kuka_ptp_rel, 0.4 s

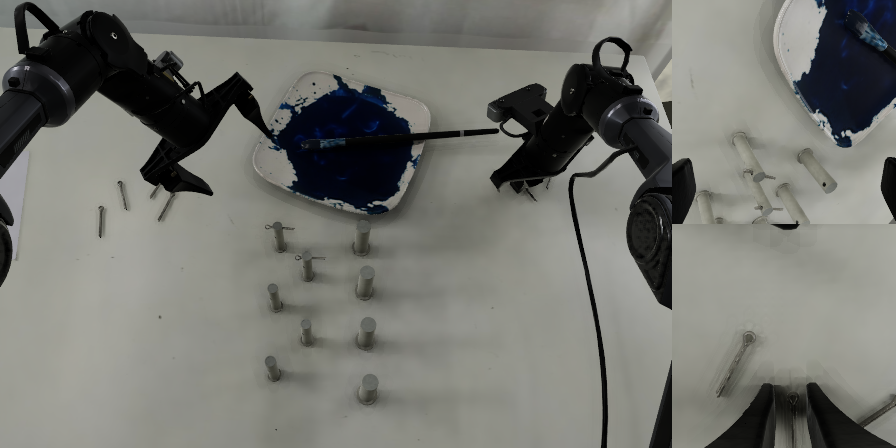R joints -8 133 -103 4 59 -31, 481 -290 13, 10 5 -99, 49 -87 0, 16. L joints -9 118 -93 -35 65 -32, 421 128 140, 8 -49 -87, 54 -71 45, 99. Camera 4 0 716, 49 -1 -87, 2 -100 2

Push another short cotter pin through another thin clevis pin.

R: PTP_REL {A1 0.01, A2 0.28, A3 -0.79, A4 0.01, A5 0.82, A6 0.10}
R: GRIP(5.5)
L: GRIP(99.7)
